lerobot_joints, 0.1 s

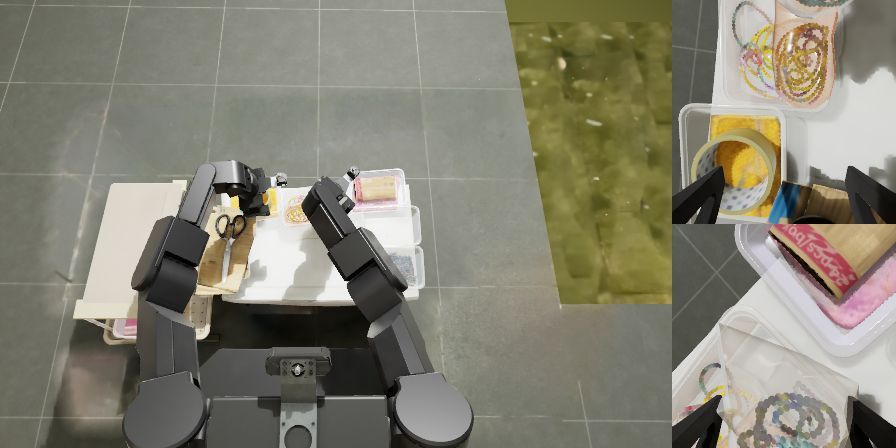R joints -52 -8 40 -39 -60 -70 42, 596 -54 79, 29 -7 -95, -66 -74 -15, 75. L joints 58 -16 -43 43 36 -67 -63, 569 131 145, 8 -33 -94, -99 -15 -3, 76. Camera 19 -44 1311, 38 -1 -92, 0 -100 1
{"right_j1.pos": -52.5, "right_j2.pos": -8.4, "right_j3.pos": 40.0, "right_j4.pos": -39.1, "right_j5.pos": -59.5, "right_j6.pos": -69.6, "right_j7.pos": 42.0, "right_grip.pos": 75, "left_j1.pos": 57.7, "left_j2.pos": -16.4, "left_j3.pos": -42.6, "left_j4.pos": 43.2, "left_j5.pos": 35.7, "left_j6.pos": -67.5, "left_j7.pos": -63.1, "left_grip.pos": 76}

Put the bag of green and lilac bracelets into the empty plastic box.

{"right_j1.pos": -52.3, "right_j2.pos": -8.1, "right_j3.pos": 40.0, "right_j4.pos": -39.4, "right_j5.pos": -59.5, "right_j6.pos": -69.5, "right_j7.pos": 42.1, "right_grip.pos": 69, "left_j1.pos": 57.3, "left_j2.pos": -16.7, "left_j3.pos": -42.5, "left_j4.pos": 43.6, "left_j5.pos": 35.2, "left_j6.pos": -67.4, "left_j7.pos": -62.2, "left_grip.pos": 76}
